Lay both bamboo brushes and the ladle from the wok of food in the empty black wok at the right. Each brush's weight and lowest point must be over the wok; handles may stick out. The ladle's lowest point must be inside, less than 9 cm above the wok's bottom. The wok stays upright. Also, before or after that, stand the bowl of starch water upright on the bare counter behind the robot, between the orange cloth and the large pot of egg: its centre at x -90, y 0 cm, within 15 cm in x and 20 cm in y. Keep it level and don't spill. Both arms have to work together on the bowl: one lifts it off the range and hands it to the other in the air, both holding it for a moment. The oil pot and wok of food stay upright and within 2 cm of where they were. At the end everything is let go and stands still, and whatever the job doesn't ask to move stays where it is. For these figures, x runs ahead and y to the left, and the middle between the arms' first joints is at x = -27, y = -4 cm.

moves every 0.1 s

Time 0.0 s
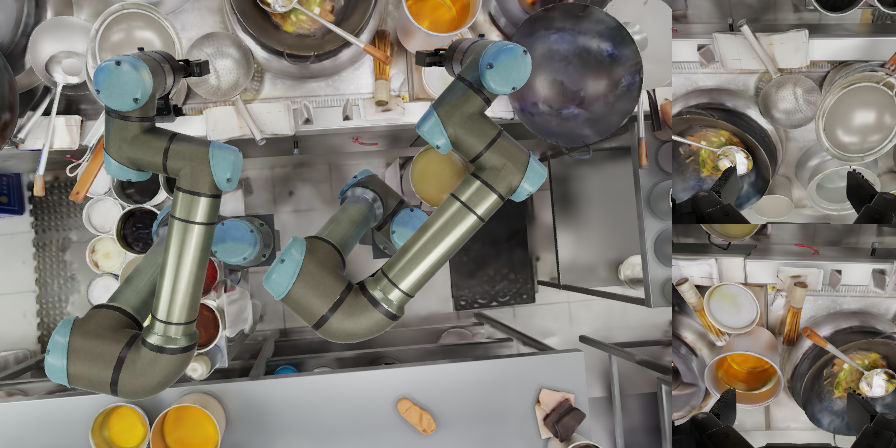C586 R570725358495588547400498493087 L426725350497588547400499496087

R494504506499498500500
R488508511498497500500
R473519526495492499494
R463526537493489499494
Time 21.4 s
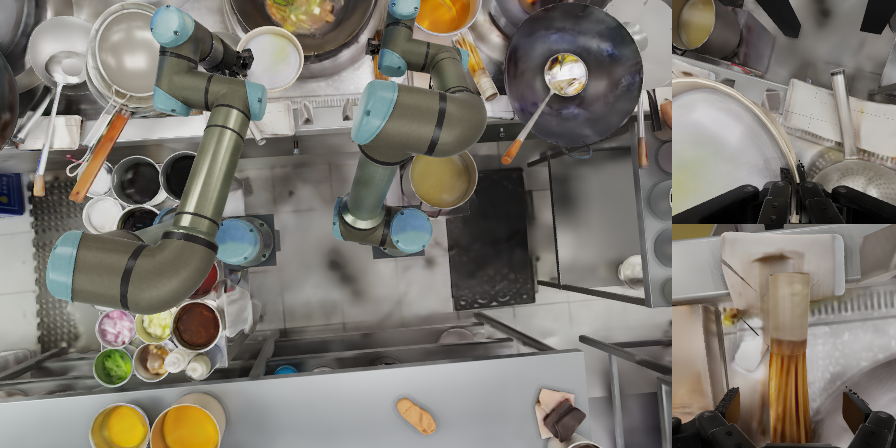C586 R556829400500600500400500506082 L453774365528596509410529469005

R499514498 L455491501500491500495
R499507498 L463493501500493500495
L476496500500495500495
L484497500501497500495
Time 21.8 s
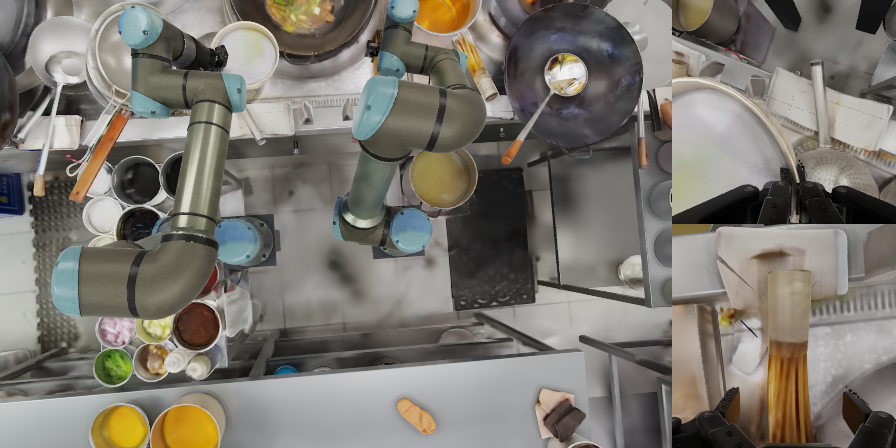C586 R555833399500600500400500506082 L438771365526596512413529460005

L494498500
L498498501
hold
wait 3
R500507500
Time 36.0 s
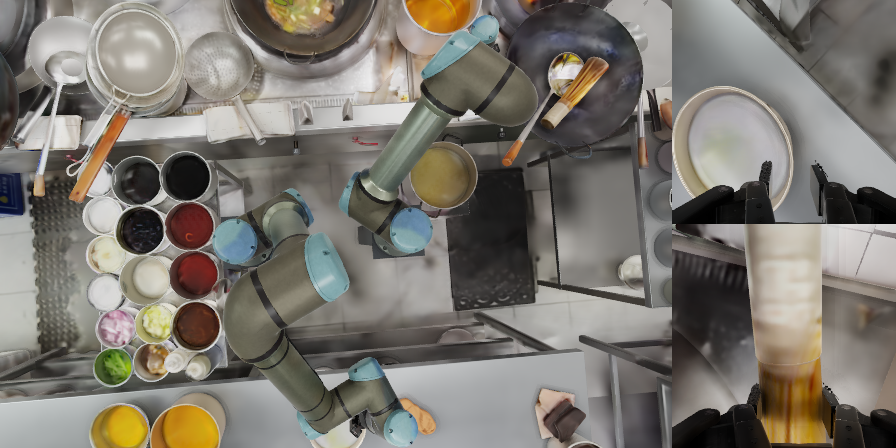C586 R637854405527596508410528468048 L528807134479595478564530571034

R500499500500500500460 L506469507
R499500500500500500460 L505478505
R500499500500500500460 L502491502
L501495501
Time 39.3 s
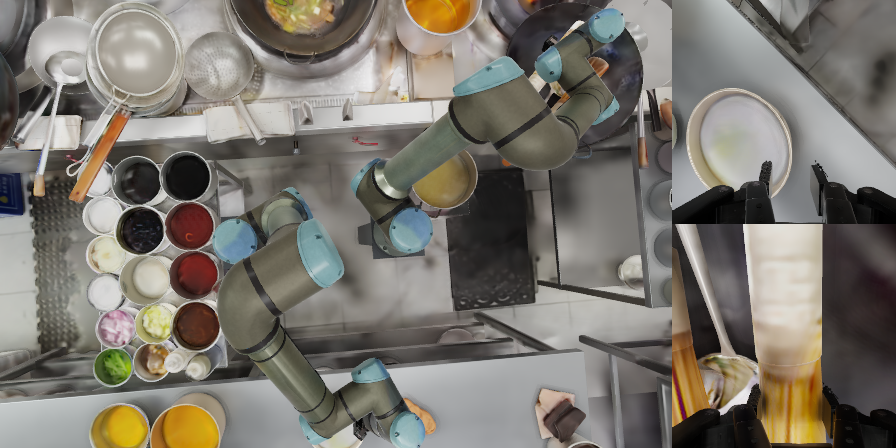C586 R682817390513598513430500571048 L530799136479595478564531571034

R503531498
R500514499
R500508499
R500502500
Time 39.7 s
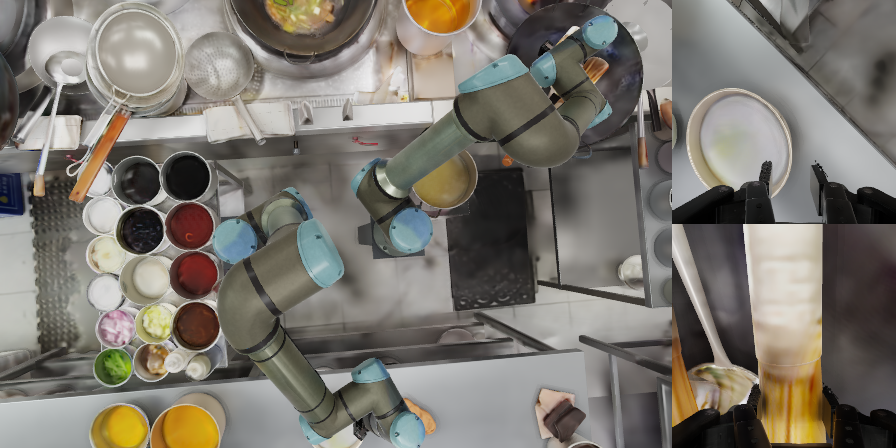C586 R683822390513598513430500571048 L530799136479595478564531571034

R500502500
hold
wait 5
R500500500500500500521
R500500500500500500521
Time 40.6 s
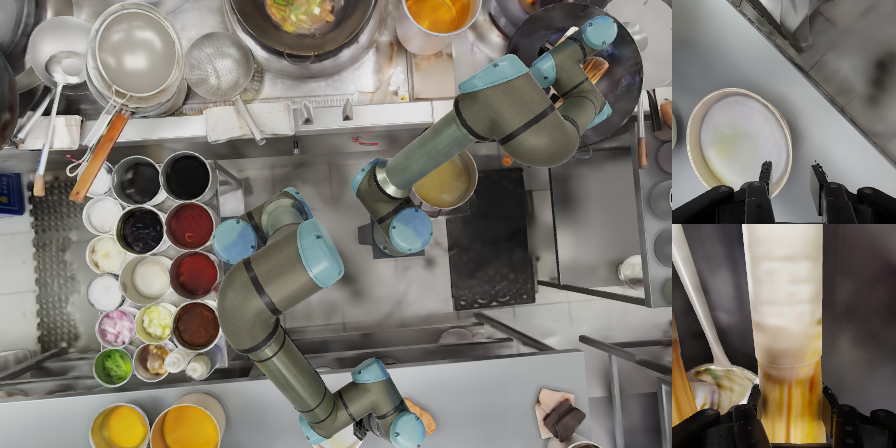C586 R683822390513598513430500571051 L530799136479595478564531571034

R500494499500500500522
R499488498500500500516
R497470496500500500507
R496456495500500499505
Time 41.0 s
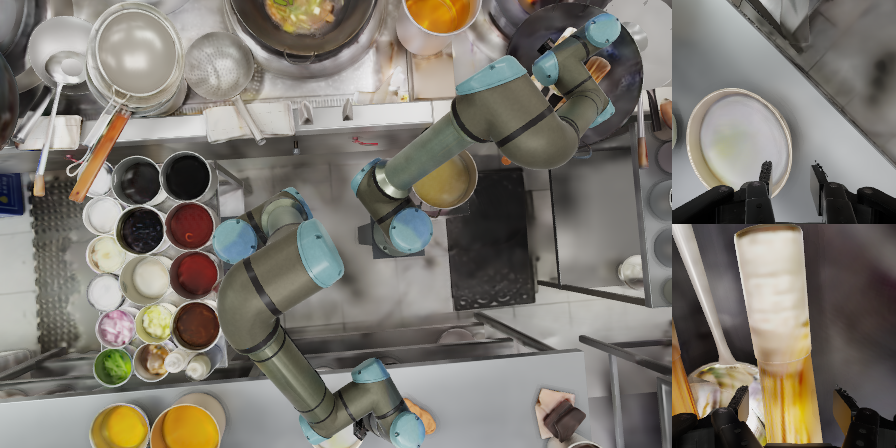C586 R682819389512598512430500572070 L530799136479595478564531571034

R494440493500500499512
R493435492500499499507
R493436492501499500512
R494443493501500500505
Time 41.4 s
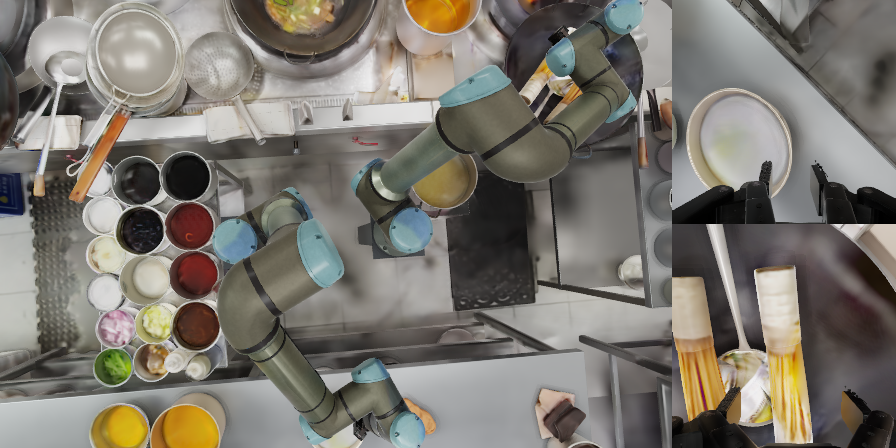C586 R679797386513598512430500571081 L530799136479595478564531571034

R496460495500500500507
R497472497
R499488498
R500493500
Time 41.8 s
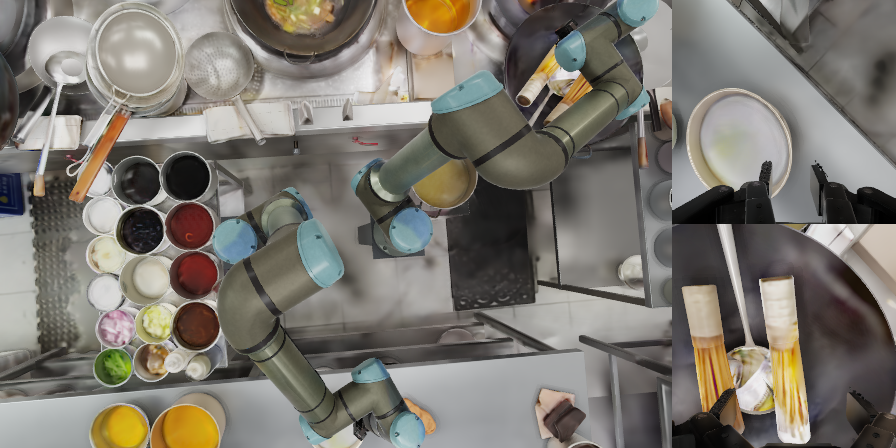C586 R678786384512598512430500571087 L530799136479595478564531571034

R500498501
R500498501
hold
hold
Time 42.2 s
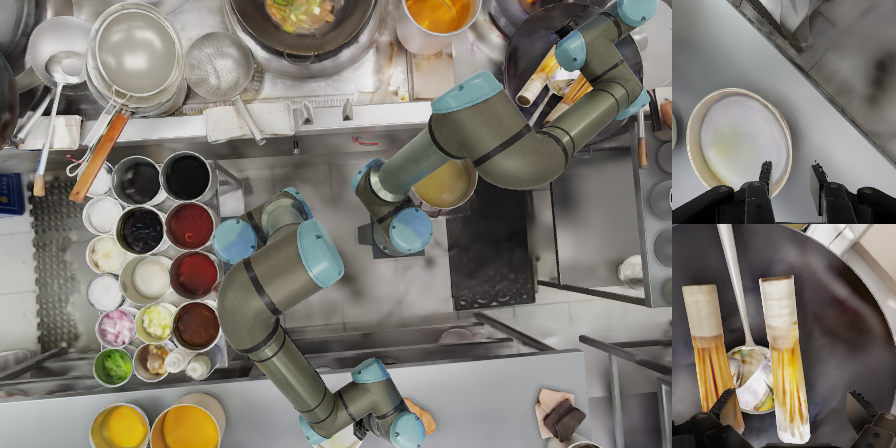C586 R678786384512598512430500571087 L530799136479595478564531571034

hold
hold
hold
hold
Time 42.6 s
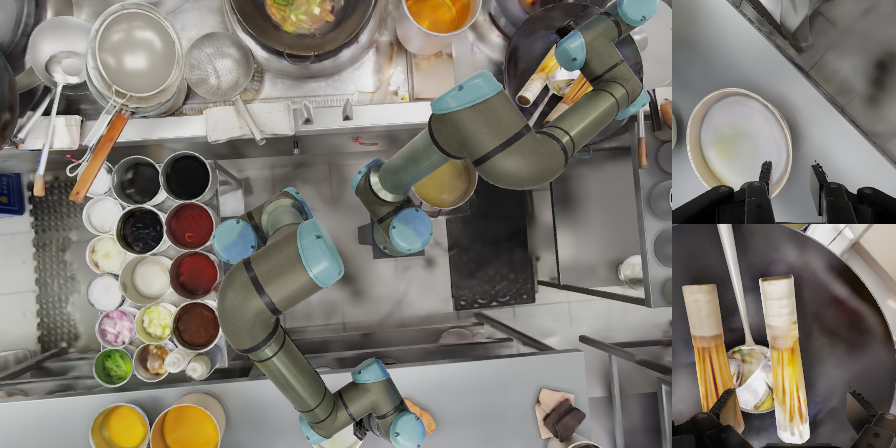C586 R678786385513598512430500571087 L530799136479595478564531571034

hold
hold
hold
hold
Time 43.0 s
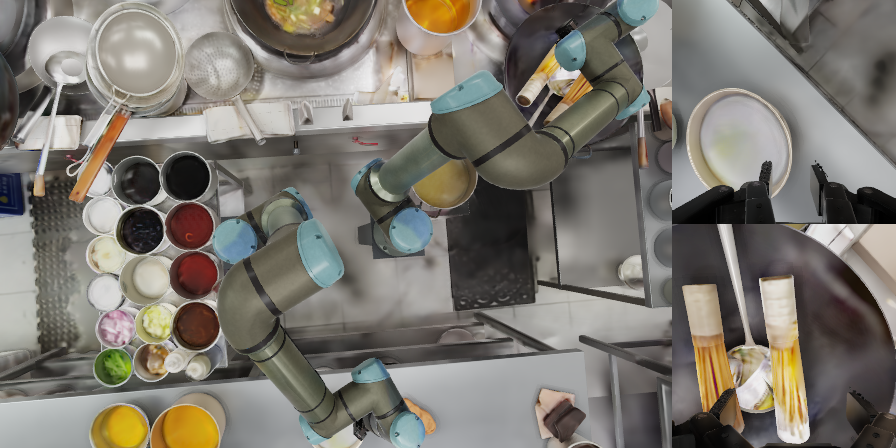C586 R678786385513598512430500571087 L530799136479595478564531571034

done
